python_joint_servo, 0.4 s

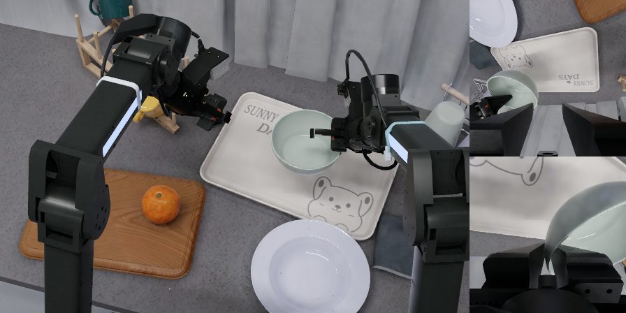R joints 8 120 83 -21 -14 5, 494 -145 167, 45 32 -84, -18 95 26, 6. L joints -10 114 106 -57 23 16, 447 85 272, 24 -47 -85, 59 77 -26, 36. Camera -256 -15 1220, 55 5 -83, 9 -100 0
right.servo_j([0.137, 2.093, 1.443, -0.359, -0.251, 0.086])
right.gripper.move(0.006)
left.servo_j([-0.176, 1.990, 1.843, -0.994, 0.408, 0.287])
left.gripper.move(0.036)

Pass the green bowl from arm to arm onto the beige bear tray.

right.servo_j([0.085, 2.063, 1.347, -0.253, -0.159, 0.235])
right.gripper.move(0.000)
left.servo_j([-0.174, 1.991, 1.843, -0.999, 0.418, 0.295])
